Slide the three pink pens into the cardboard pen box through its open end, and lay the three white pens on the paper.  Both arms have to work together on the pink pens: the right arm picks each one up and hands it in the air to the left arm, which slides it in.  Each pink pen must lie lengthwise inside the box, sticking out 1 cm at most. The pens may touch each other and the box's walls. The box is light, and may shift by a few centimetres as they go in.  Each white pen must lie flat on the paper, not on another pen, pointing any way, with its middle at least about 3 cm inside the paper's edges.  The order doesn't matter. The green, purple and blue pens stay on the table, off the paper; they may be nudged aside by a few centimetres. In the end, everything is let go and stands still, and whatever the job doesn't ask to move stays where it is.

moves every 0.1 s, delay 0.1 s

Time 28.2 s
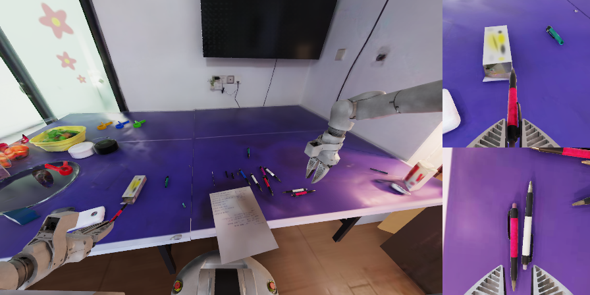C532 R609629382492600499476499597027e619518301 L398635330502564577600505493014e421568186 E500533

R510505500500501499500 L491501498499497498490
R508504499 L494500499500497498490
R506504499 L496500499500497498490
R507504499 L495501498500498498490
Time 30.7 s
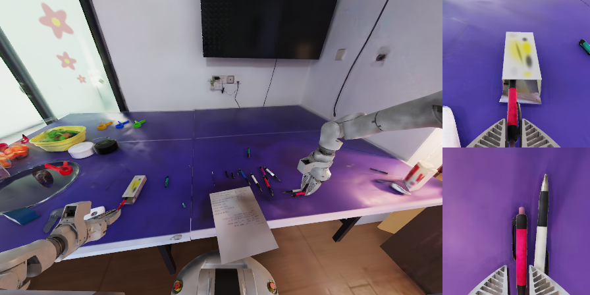C532 R606649379494600499476499597019e616523304 L391645351499558582600499503014e418582203 E500533

R499503500 L496503526505500502490
R499501501500499500481 L497501518
R499500501500499500481 L497500512
R500500501500499500492 L498499507
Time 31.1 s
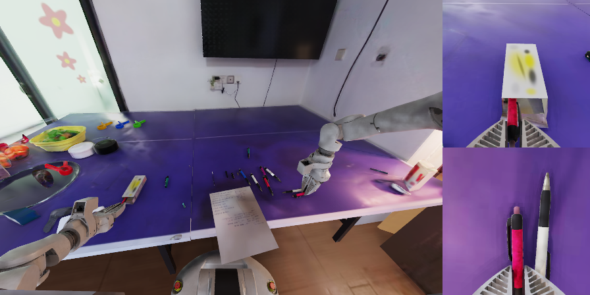C532 R606650379494600499476499597009e616524304 L390647359498553585600499503013e418586208 E500533

R500500500500499500492 L498500503
R500494500500500500492 L498500501500500501514
R500488500 L498500500500500501510
R501477501 L499500500500500501508
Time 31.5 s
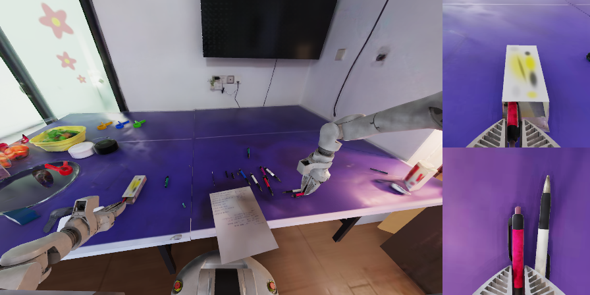C532 R605649379494600499475500597009e616523304 L390647361498553585600499503018e418586209 E500533

R502469501 L499500499
R502472502 L500498489
R502479503 L501496480
R502488502 L501497484
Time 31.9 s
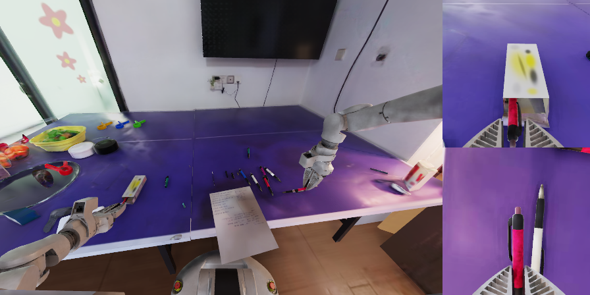C532 R605640379493600499475499597009e618518302 L389647358498553585600500503022e418585207 E500533

R502495501 L502498486
R503498500 L502496487
R503499500 L502496487
R502499500 L502497489
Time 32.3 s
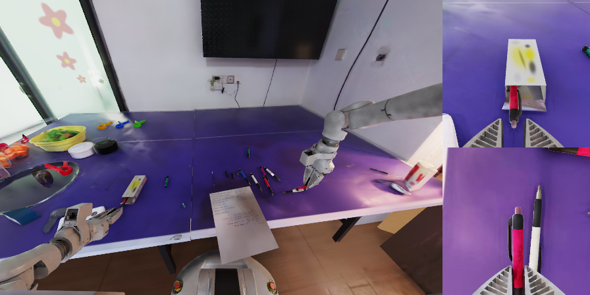C532 R605638379493600499475499597009e618517302 L389646352498553585600500503022e420583202 E500533

R502499500 L502498493
R503499500 L501498498500509514478
R503499500 L501497500499518529478
R502499500 L502500500498525540495
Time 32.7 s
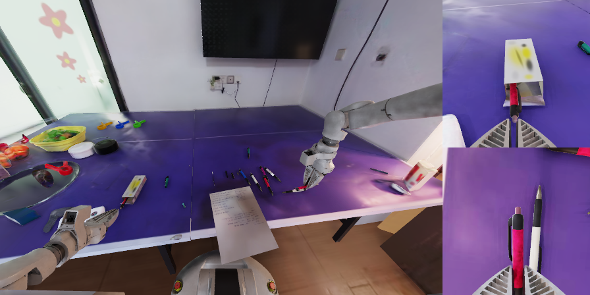C532 R605638379493600499475499597009e618517302 L389645350497553585599513495003e418579199 E500533

R502499500 L502501499498529545500
R502499500 L502500499498530547500
R503499500 L504501499498530547500
R503499500 L505501499498528543500
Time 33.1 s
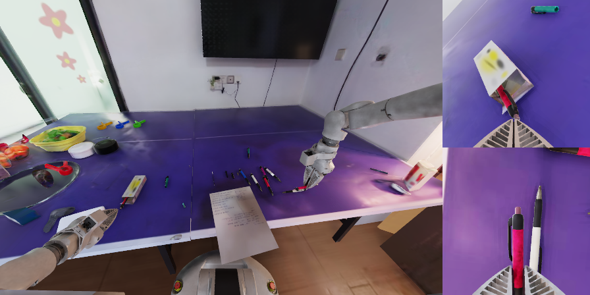C532 R605638379493600499475499597009e618517302 L388644350496553585563567461000e404567199 E500533

R502499500 L505502499497527539500
R502499501 L505502499498520530500
R502499501 L505502499499515522500
R502499501 L504504500499508511500
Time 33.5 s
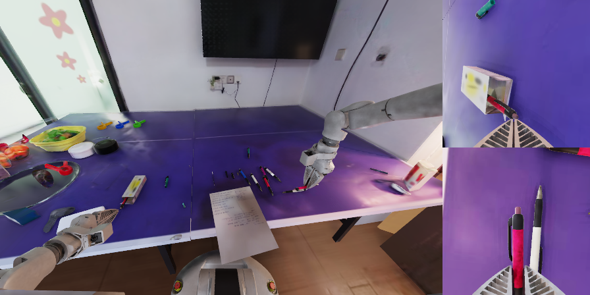C532 R605638379493600499475499597009e618517302 L389644350496553585509585448000e395557203 E500533

R502499500 L504506500499503503500
R502499500 L503505501
L502504502
L502504503
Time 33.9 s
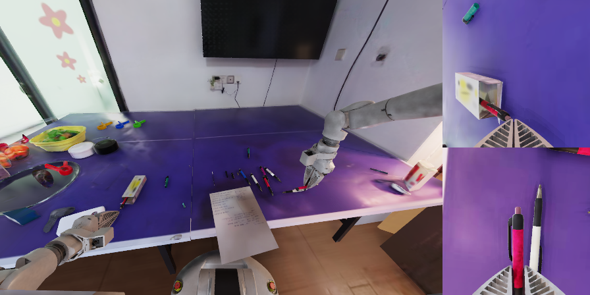C532 R605638379494600499475499597009e618517302 L389646350497554584503584446000e393556204 E500533

L502504503
L502502502
L502500502
L503499501
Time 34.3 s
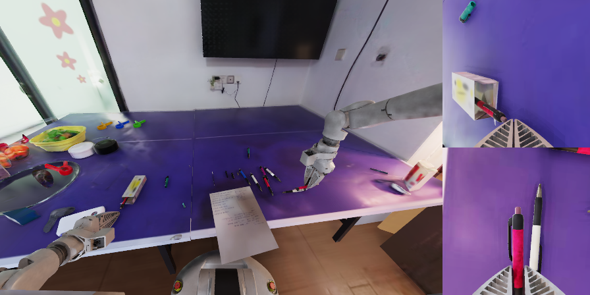C532 R606638379494600499475499597009e618517302 L389648350497554584503584446000e393557205 E500533

L503499501
L503499501
L503499501
L503499501
L503499501
L503500501
L502500501
hold
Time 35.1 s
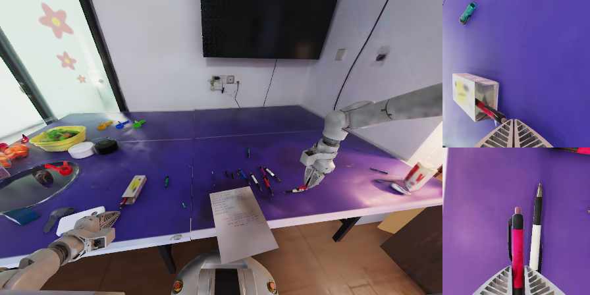C532 R606638379494600499475499597009e618517302 L389648351497554584502584446000e393557205 E500533

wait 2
R495499500 L501500503
R491498499 L500500505
R481495498 L499500508
R472494498500499501492 L498500510
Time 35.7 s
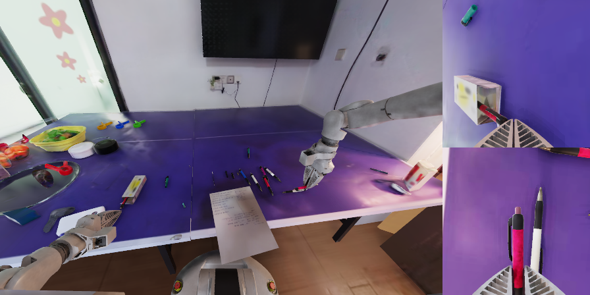C532 R604637379494600499475500597009e618516302 L390647352498553585502585447000e393557206 E500533

R466492499 L498501511
R466492499 L497501511
R464491499501499501492 L497500511
R464492499500498501492 L497500511
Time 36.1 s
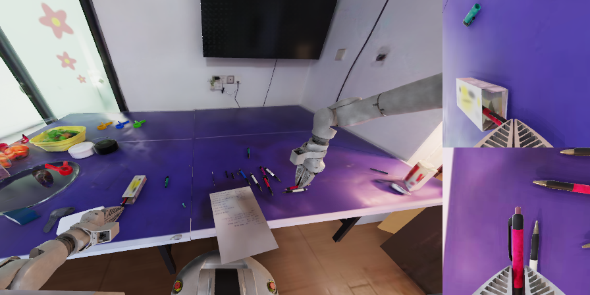C532 R592635377494600498475500597009e616512303 L390647357498553585501585447000e392559210 E500533

R464492499 L498501511
R465493498e494498505 L498501512
R465493497500499501492e495500505 L498500512
R467497494 L498500511
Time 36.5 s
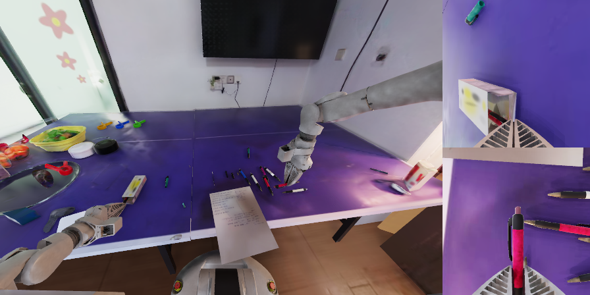C532 R578631377493600499473499596009e613510306 L391647361498553585501585447000e391561213 E500533

R466497494499499501492 L498500511
R465496496 L497499511
R465496496500499501492 L497499509
R464497495 L498500507
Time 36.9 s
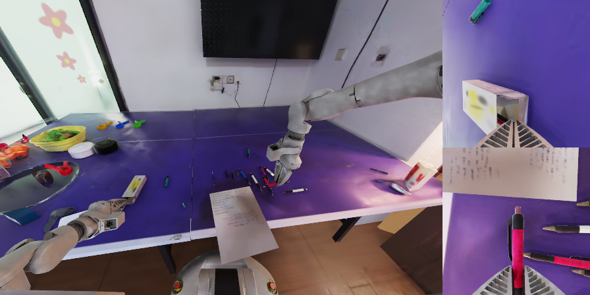C532 R565629375492600498472499596009e610509309 L390646366498553585501585447000e390562217 E500533

R465498495500499501492 L498501503
R465498495500498501492e489505509 L498502500
R465499495e488506510 L498501493
R467501493498499501492 L499499488
